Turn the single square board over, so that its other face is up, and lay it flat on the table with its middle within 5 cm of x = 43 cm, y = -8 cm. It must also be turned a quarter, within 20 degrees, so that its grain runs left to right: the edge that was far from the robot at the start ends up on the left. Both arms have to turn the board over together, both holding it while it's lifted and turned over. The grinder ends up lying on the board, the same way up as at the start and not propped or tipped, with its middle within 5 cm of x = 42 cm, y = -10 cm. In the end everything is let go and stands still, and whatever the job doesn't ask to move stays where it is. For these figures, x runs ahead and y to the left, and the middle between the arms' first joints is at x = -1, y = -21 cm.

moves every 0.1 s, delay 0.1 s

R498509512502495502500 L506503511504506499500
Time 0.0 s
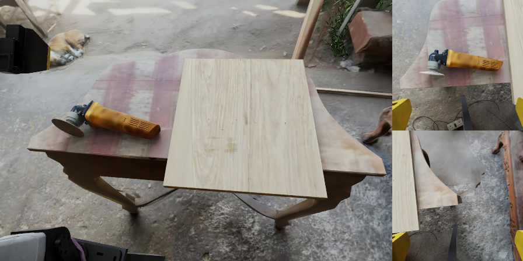C561 R600564291511589545598498481094 L425564319510588547599498484094

R496518524504489504500 L512506522508511498500
R495520528505488505500 L514506525509513497500
R494521535508484505500 L517504530512516497500
R493521538511482505500 L520502534515519496500
R494515532510485504500 L518502529513516497500
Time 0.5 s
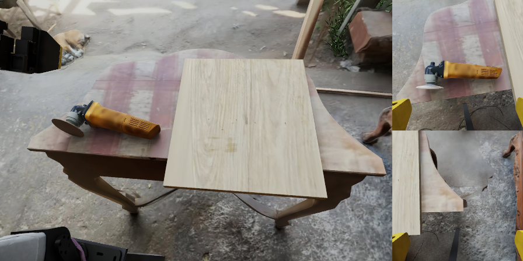C561 R599572297502588547600502492094 L427568326516585551596497474094

R492517533511483505500 L521501530515518497495
R491519535513481505500 L523500532517520497495
R489525535515479506500 L526501533519523497500
R488527535515478506500 L528501533521525497500
R488524534518477505495 L529500531522525498500
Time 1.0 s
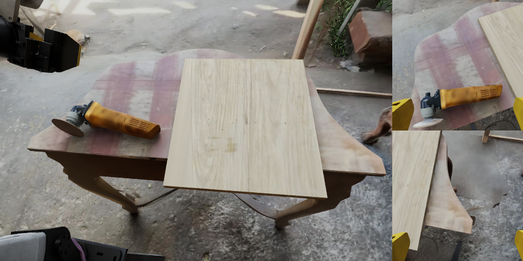C561 R596583307486583554599509511094 L433573336529576558589500455090

R487520532519477504495 L529499528523526498500
R486519528520477504495 L529497525524526499495
R485518525521478503500 L528497523525525499495
R485519521521478503500 L528497520526525500500
R485518518522478503500 L528497517526525500500
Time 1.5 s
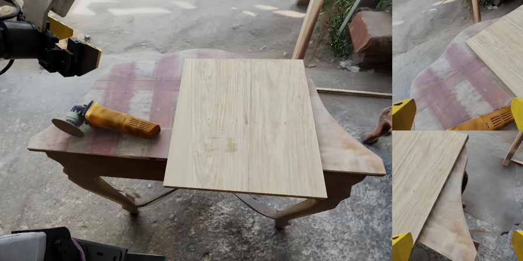C561 R593596315468573561593511536089 L441578344546562563574512434086

R485517515522479503500 L528497514526525501500
R484516511523479502500 L527497511526524501500
R483515507523479502500 L526499507527524501495
R484513505524480501500 L526500504527524501495
R484513502525480501495 L525501501527524501500
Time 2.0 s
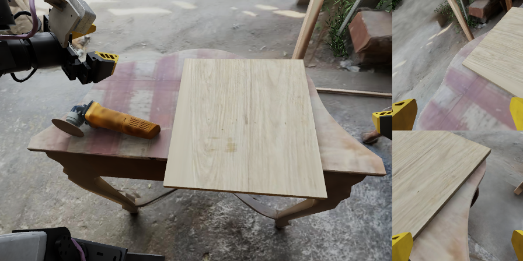C561 R588607317452559565582504557089 L448582348561547563556531423083

R484512499525480501495 L524501499527524502500
R483512496525481500500 L523502495528523502500
R483511494526481500500 L523503492528523502500
R482510490527482499500 L522506489528523502495
R483509489527482499500 L521507487528522502495
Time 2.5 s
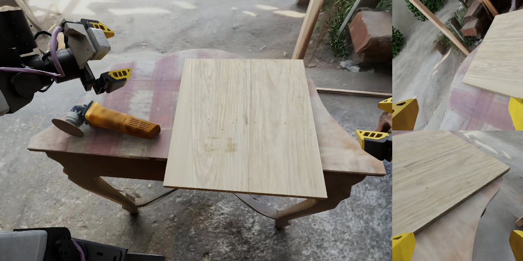C561 R583617315439543567570489571084 L454589348575533558536553423080

R483508486528483498500 L520509483528522503495
R484507485529483497500 L519511480529522503500
R484508481530484496495 L518512478529522503500
R484507480530484495495 L517515475529522502500
R484507479531485494500 L516517472528521502500
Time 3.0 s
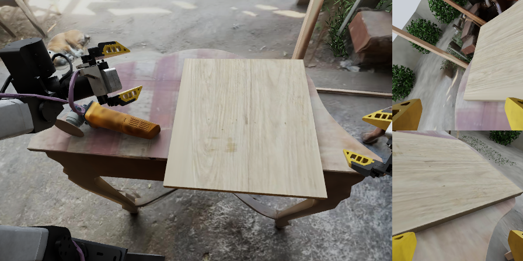C561 R578625309429527565556467576081 L459597342585522547517574435075

R485506478531486493500 L515519470528520502500
R486506478531487492500 L513520468528519502495
R488506478532488492500 L512520467528519502495
R489506480532489490500 L510521466526518501495
R490508480531491489500 L509522465525517501500
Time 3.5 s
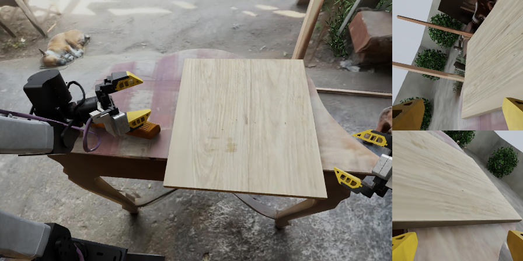C561 R574631302422514561542439567080 L463609332593514534503589455070

R491507483531492488494 L508523464523516500500
R493507484530493487494 L507523464521515500500
R494507486530494486500 L506522465520513500500
R495507487529495486500 L505521466518512500500
R496504490522496490500 L504513475514510499500
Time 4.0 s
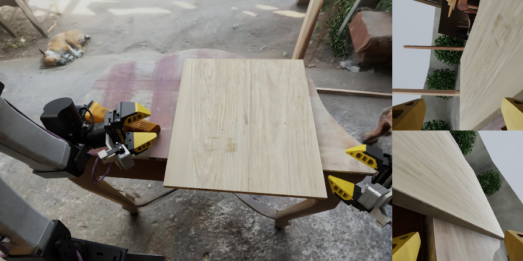C561 R572637298420507560526415545075 L465621320597510523497596474068

R495504491519496491500 L503511478512509499495
R496502492517497492500 L502510479510507499495
R496503491515497493500 L502513477506507499500
R496502491511497496500 L502510481504506499500
R496501492509497497500 L501507484503505499500
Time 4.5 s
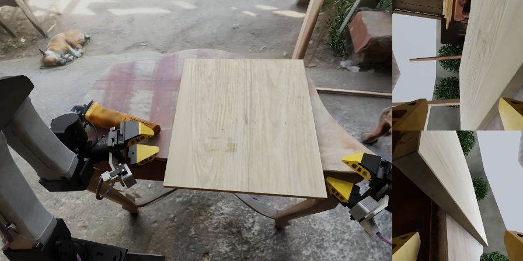C561 R571640296420505560513404526075 L466627313598508518495599484064

R496501492508497498500 L501506485502505499500
R496502492506497498500 L501508484500504498500
R496502492506497499500 L501508485499504498500
R496502492505498499500 L501509484496504498500
R496503492504498499500 L501510486493503499500
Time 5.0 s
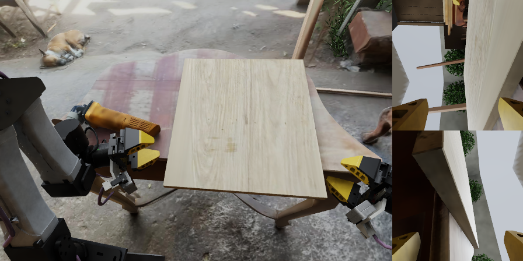C561 R571640296420504560507402517075 L466628310599506515495600495063

R496503492504498499500 L501512485492503499500
R497501493503498500500 L501512485490503499500
R497501493502498501500 L500511487489502499500
R497501493500498502500 L500511488487501499500
R497501493499498503500 L500511488487501499500
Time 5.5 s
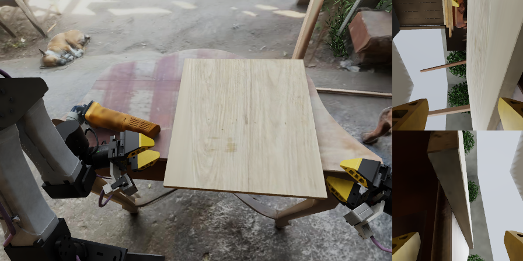C561 R571641296420504560503401511075 L466628309599506514494600500063

R496501493499498503500 L501511488487502499500
R496501494499498503500 L501511488486502499500
R497500496499498502500 L501511488486501499500
R499499498 L500511489486501499500
L500510491486501499500
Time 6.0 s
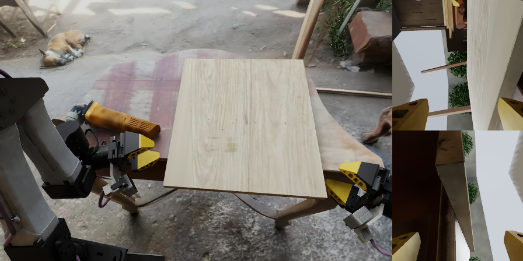C561 R570641294419503559505401511075 L466628309599505513494600501062

L500510491486500499500
L500510492486500499500
R501498502 L500510492486500499500
R501498502 L500510492486500500500
R501499501 L501510493487499500500
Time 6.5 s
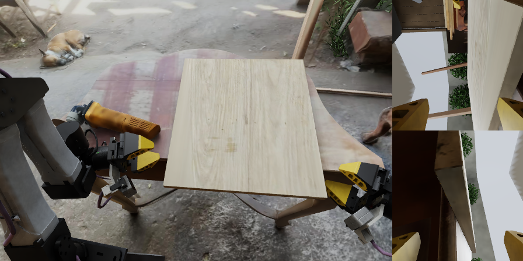C561 R570641294419502558506401513075 L466628308599505512495600501062

L501510494487499500500
L500510494486499500500
L500510494486499500500
L500510494486499500500
L500510494486499500500
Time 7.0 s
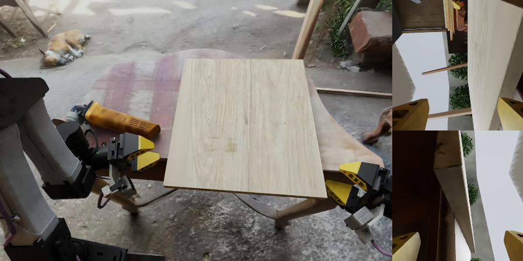C561 R570641294419503558506401513075 L466628308599505512495600502062

L500510494486499500500
L501510494486499500500
L500510494486499500500
R489500501501496500495 L500510494486499500500
R478500501501491499495 L500510494486499500500
R469500500502487499493 L500510494486499500500
R464502499501484499493 L500510494486499500500
R465503499501485499493 L500510494486499500500
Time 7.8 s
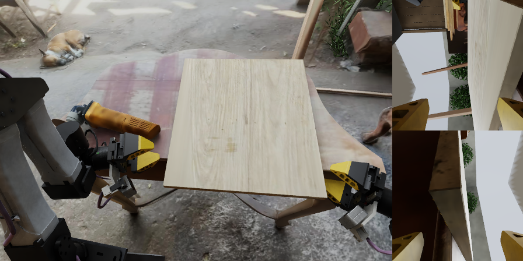C561 R564640294413502550503401510067 L466628308599505512495600502062

R466503498501485499493 L501510494486499500500
R477503498501490500493 L501510494486499500500
R488502498500495500493 L500510494486499500500
R496502499500499500493 L500510494486499500500
R498502499499500500493 L500510494486499500500
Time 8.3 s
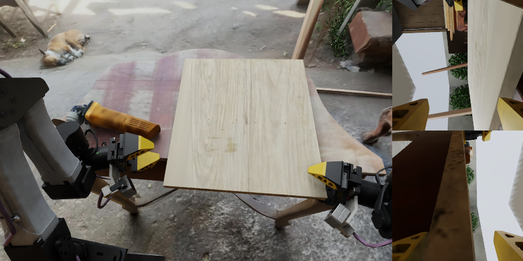C561 R554641294407502536501400508055 L466628308599505512495600502062

R498502499499500500493 L500510494486499500500
R498503498498500501493 L500510494486499500500
R498503499498500501493 L500510494486499500500
R499503499498500501493 L501510494486499500500
R500502499499500500493 L501510494486499500500
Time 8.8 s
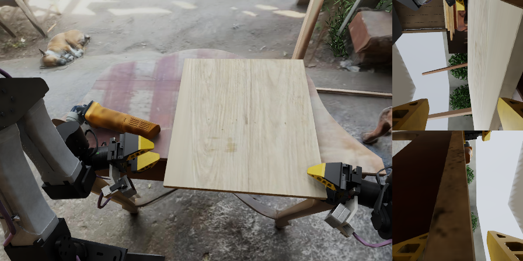C561 R554641294407502536501400508043 L466628308599505512495600502062

R500501500500500500493 L500510494486499500500
R500501500500500500493 L500510494486499500500
R500501500500500500493 L500510494486499500500
R500501499500500500493 L500510494486499500500
R500501500500500500493 L500510494486499500500
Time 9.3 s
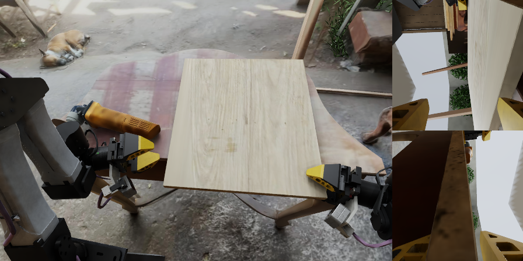C561 R554641294407502536501400508031 L466628308599505512495600502062

R500501500500500500493 L501510494486499500500
R500501500500500500493 L501510494486499500500
R500501500500500500493 L500510494486499500500
R500500500500500500493 L500510494486499500500
R500500500500500500493 L500510494486499500500
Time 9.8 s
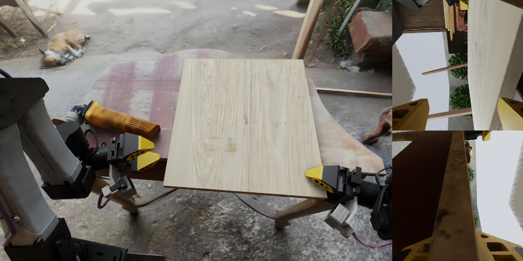C561 R554641294407502536501400508019 L466628308599505512495600502062

R500500500499500500493 L500510494486499500500
R500500500499500500495 L500510494486499500500
R500500500498500500507 L501510494486499500500
R500489501 L501510494486499500500
R500479501499500500500 L500510494486499500500
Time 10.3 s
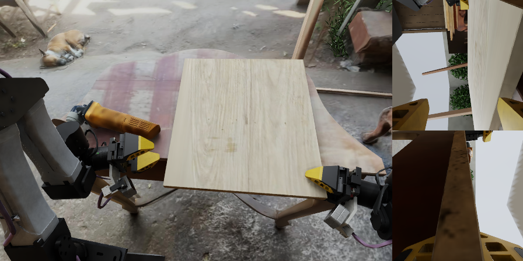C561 R554641294407502536500400506018 L466628308599505512495600502062

R500470503497501501500 L500510494486499500500
R500465504495500501500 L500510494486499500500
R500472503497499501500 L512511493484501502500
R499481501 L524511491482503504500
R499489500 L535512490480504505495
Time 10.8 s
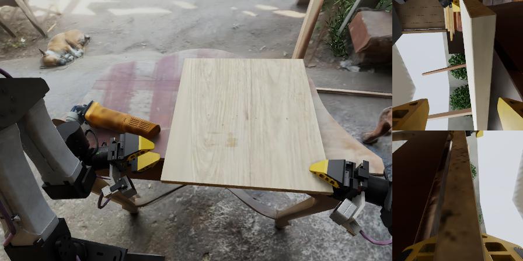C561 R555634295408504538501401513018 L468628307599505510495600501062

R499492499 L537512493480502506495
R499492499502498501500 L524511500482498506500
R499491499502498501500 L520507504487497505500
R499492499502498502500 L518501508494497504500
R499492499502498501500 L520498508498498503500
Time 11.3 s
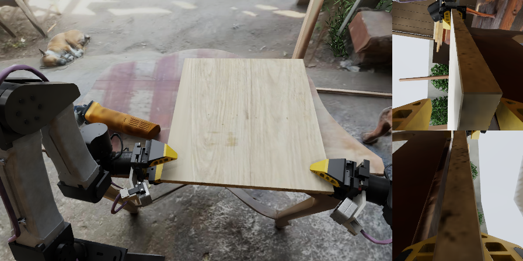C561 R555633295408505538501401513018 L479633301599512501488597480057

R499493499502498501500 L517495508
R499494499502498501500 L510492511503498500495
R499495499503498501500 L505491512504497499495
R499497499503498500500 L504490511505498499493
R499498499503498500500 L504490510506498499493
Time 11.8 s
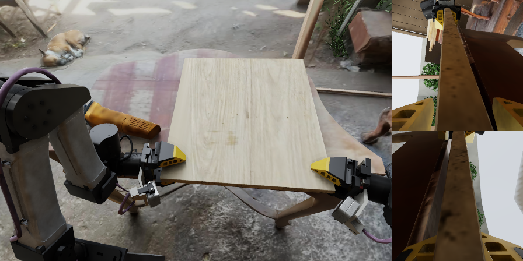C561 R555632295408504538502401515018 L483635301599516500485595474052

R499499499503498500500 L504490509506499498493
R499499499503498500500 L504489509506499498493
R499499499503498500500 L503490508506499498493
R499499499503498500500 L502491505505500499493
R499499499 L501494503504500499493
